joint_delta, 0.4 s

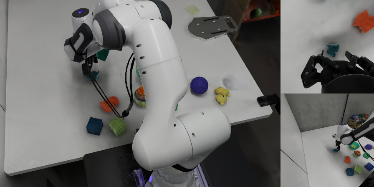R joints 8 53 9 -95 -14 147 -37, 638 182 75, 0 0 -100, -88 47 0, 88. Camera -293 183 1159, 56 -14 -82, -25 -97 0

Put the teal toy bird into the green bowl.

R516584493566490521501499
